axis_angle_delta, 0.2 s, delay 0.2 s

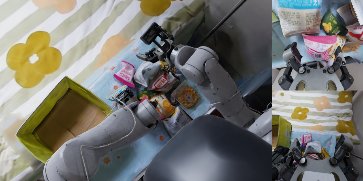R 459 -236 244, 81 14 -57, 16 -99 -1, 121. L 288 -76 56, 10 -16 -98, -2 -99 16, 115. Camera 223 29 1179, 14 -12 -98, -66 -75 0

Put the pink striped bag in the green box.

left position: -0.3 -0.1 -0.8; rotation: -0.02 0.77 -0.63 0.5; gripper: 11.0
